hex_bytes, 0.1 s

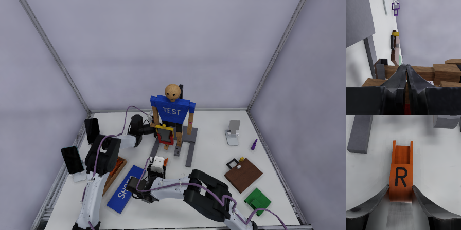R -65 798 369, 22 37 90, 97 -3 -23, 31. L -22 719 568, 96 8 27, 10 -99 -8, 0. Camera 836, 0 72 69, 100 0 0

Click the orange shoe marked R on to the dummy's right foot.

806801808800800800FFF8007FC800800800800FFF
